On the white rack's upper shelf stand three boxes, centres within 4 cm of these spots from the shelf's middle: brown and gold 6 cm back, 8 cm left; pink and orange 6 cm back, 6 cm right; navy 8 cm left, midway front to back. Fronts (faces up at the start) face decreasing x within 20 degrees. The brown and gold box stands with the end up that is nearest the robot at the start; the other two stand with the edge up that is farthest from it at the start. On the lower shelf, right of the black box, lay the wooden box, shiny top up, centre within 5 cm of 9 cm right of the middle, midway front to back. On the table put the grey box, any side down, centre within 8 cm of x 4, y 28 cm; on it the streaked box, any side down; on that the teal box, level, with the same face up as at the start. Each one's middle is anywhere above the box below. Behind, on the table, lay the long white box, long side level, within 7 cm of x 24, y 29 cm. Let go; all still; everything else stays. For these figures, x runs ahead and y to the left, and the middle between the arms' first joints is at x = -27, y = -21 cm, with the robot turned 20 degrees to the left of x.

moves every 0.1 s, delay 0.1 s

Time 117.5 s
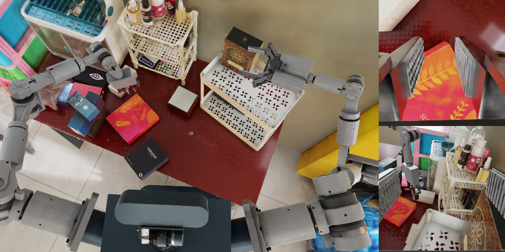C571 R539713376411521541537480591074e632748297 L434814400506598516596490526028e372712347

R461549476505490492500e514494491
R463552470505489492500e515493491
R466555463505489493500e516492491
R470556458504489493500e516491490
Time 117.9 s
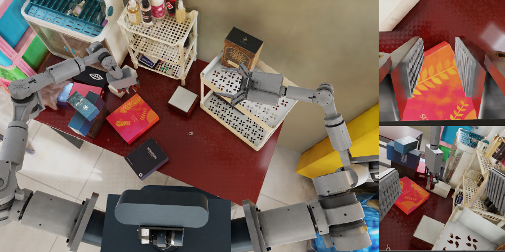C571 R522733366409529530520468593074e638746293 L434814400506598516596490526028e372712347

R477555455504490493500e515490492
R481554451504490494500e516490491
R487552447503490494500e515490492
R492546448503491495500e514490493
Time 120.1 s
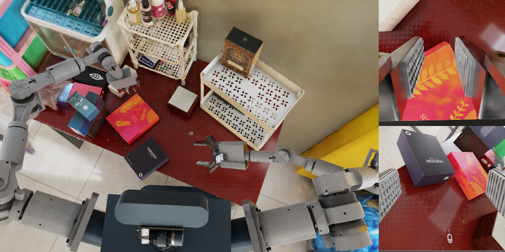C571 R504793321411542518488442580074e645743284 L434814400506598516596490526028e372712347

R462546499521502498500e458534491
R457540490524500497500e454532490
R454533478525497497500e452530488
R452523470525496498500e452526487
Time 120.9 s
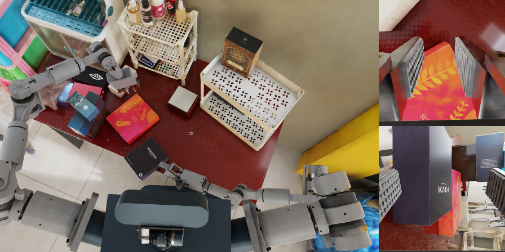C571 R469815309412526540481404520074e610764278 L434814400506598516596490526028e372712347

R484495484509498501500e484504497
R494499494503499501500e493502499
R498500499
hold
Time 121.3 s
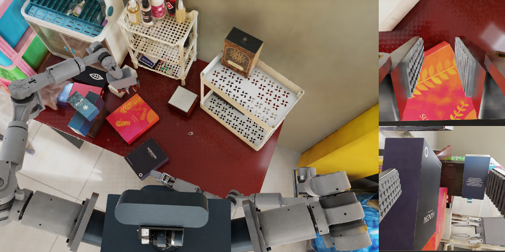C571 R462813303410520540482402508074e603766277 L434814400506598516596490526028e372712347

hold
hold
R499506500501501502500
R498511502502502503500
R498515503502503503500
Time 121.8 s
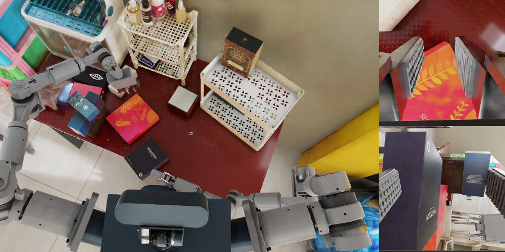C571 R463815304411518541483402507074e601766277 L434814400506598516596490526028e372712347

R497513501501503504500
R496514500502502504500
R496513501502502504500
R494512503
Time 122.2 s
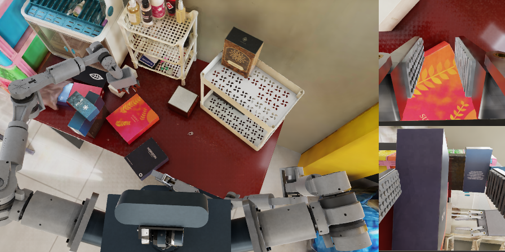C571 R462821305412512546490401505074e593767277 L434814400506598516596490526028e372712347

R491509504
R490508505501500501500
R490508505
R490508504500501501500
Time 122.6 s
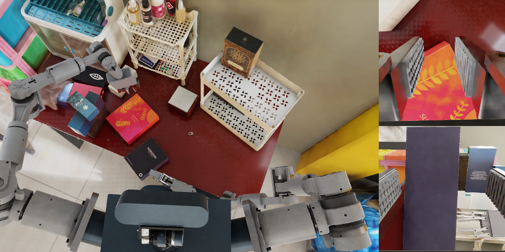C571 R458825307412510546491400504074e584767278 L434814400506598516596490526028e372712347

R491507504
R492506503
R493503504
R492501503
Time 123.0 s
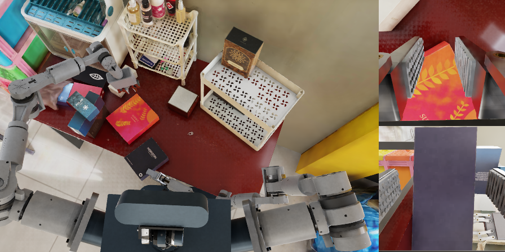C571 R455828308412509547492400504074e577767278 L434814400506598516596490526028e372712347

R492500503
R493500503
R494500503e494500495
R494500503e494500495
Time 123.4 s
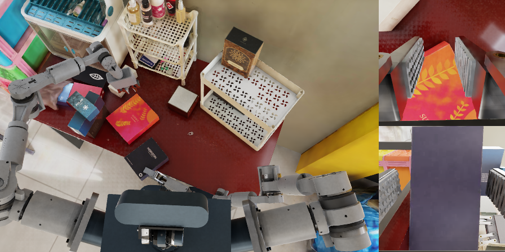C571 R452828310412509546492400504074e573766278 L434814400506598516596490526028e372712347

R496500505
R495500502
R496500502
R496500502
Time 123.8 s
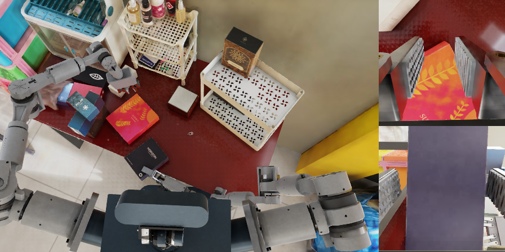C571 R450829311412509547492400504074e571766277 L434814400506598516596490526028e372712347

R497500502
R497500501
R497500501
R497500501
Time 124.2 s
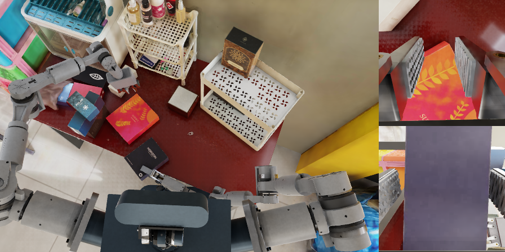C571 R449829312412509547492400504074e569765278 L434814400506598516596490526028e372712347

R498500502
R498500502
R498500501e500503489
R498500501e501503488
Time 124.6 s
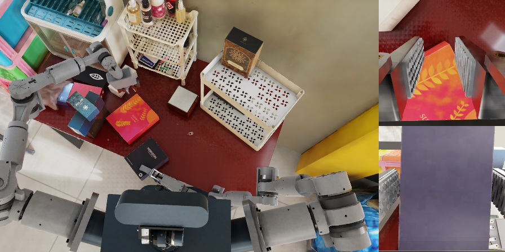C571 R448829312412509546492400503074e569766276 L434814400506598516596490526028e372712347

R499501503
R499501502
R498500502
R498500502
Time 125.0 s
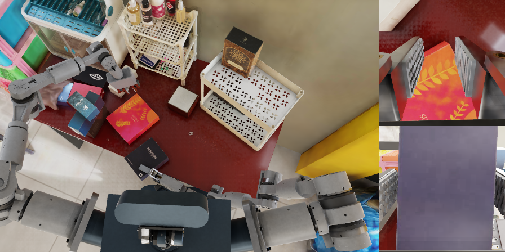C571 R447829313412509547492400504074e569766273 L434814400506598516596490526028e372712347

R498500501e501502489
Re501502491
R501500502
hold
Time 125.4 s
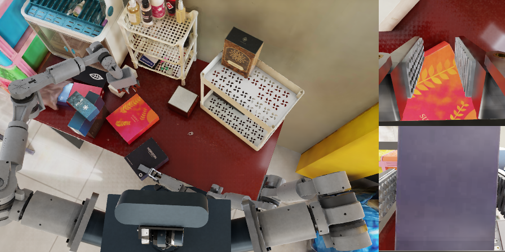C571 R447829313412509547492400504074e569767270 L434814400506598516596490526028e372712347

hold
hold
hold
hold
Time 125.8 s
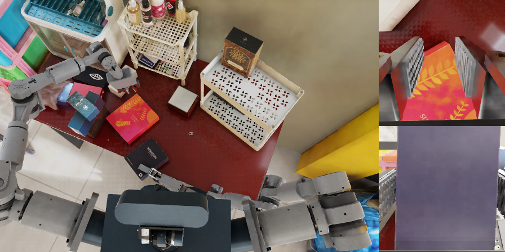C571 R447829313412509547492400504074e569767270 L434814400506598516596490526028e372712347

hold
R500500500500500500460
R500500500500500500460
R500500500500500500460
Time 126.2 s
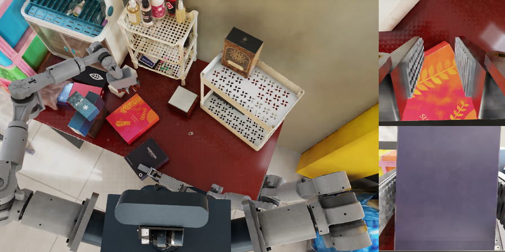C571 R446828313412508547493400504057e569767270 L434814400506598516596490526028e372712347

R500501500500500500460
R500500500500500500460
R500500500500500500460
R500500500500500500460
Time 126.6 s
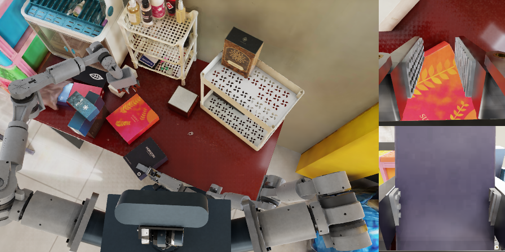C571 R446827313412508547493400505046e570767269 L434814400506598516596490526028e372712347

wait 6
R500476497
R499452495
R509444498504499501490
R519447505507498501490
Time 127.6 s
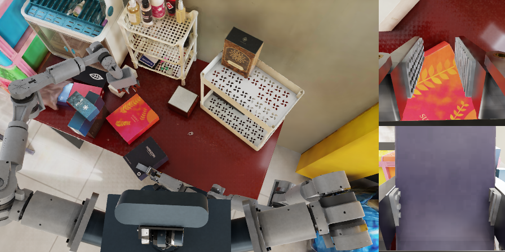C571 R447818312412511546491401505046e581769266 L434814400506598516596490526028e372712347

R527450510509497500490
R533456514510497500490
R534457515510498500490
R533456514511497500490
